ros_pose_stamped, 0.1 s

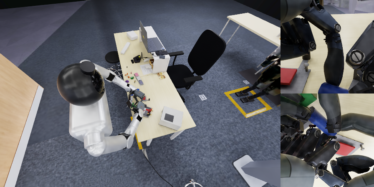R 300 61 48, -39 46 -80, 65 75 11, 12, tips 22 91 50, 6 134 127, -22 87 78, -43 102 82, -63 120 75. L 367 87 41, -1 -55 -84, -68 62 -39, 11, tips 20 -60 64, 13 -124 131, -18 -101 59, -38 -117 63, -56 -130 67. Camera 177 -462 1081, 19 52 -83, 94 -34 0
right_pose: {position: {x: 0.3004, y: 0.0613, z: 0.0483}, orientation: {x: -0.316, y: -0.894, z: -0.160, w: 0.273}}
right_gripper: {position: 0.0121}
right_thumb: {thumb_x: 0.0217, thumb_y: 0.0908, thumb_z: 0.0498}
right_index: {index_x: 0.0060, index_y: 0.1335, index_z: 0.1268}
right_middle: {middle_x: -0.0224, middle_y: 0.0865, middle_z: 0.0782}
right_ring: {ring_x: -0.0432, ring_y: 0.1022, ring_z: 0.0815}
right_little: {little_x: -0.0628, little_y: 0.1195, little_z: 0.0754}
left_pose: {position: {x: 0.3666, y: 0.0869, z: 0.0408}, orientation: {x: 0.350, y: -0.892, z: 0.264, w: 0.110}}
left_gripper: {position: 0.0113}
left_thumb: {thumb_x: 0.0203, thumb_y: -0.0602, thumb_z: 0.0639}
left_index: {index_x: 0.0133, index_y: -0.1244, index_z: 0.1305}
left_middle: {middle_x: -0.0181, middle_y: -0.1015, middle_z: 0.0588}
left_ring: {ring_x: -0.0375, ring_y: -0.1173, ring_z: 0.0635}
left_little: {little_x: -0.0556, little_y: -0.1296, little_z: 0.0672}

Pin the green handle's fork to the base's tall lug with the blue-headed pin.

right_pose: {position: {x: 0.3004, y: 0.0614, z: 0.0484}, orientation: {x: -0.316, y: -0.894, z: -0.160, w: 0.273}}
right_gripper: {position: 0.0000}
right_thumb: {thumb_x: 0.0218, thumb_y: 0.0900, thumb_z: 0.0503}
right_index: {index_x: 0.0060, index_y: 0.1336, index_z: 0.1269}
left_pose: {position: {x: 0.3648, y: 0.0846, z: 0.0418}, orientation: {x: 0.350, y: -0.892, z: 0.264, w: 0.109}}
left_gripper: {position: 0.0000}
left_thumb: {thumb_x: 0.0202, thumb_y: -0.0601, thumb_z: 0.0637}
left_index: {index_x: 0.0133, index_y: -0.1246, index_z: 0.1306}
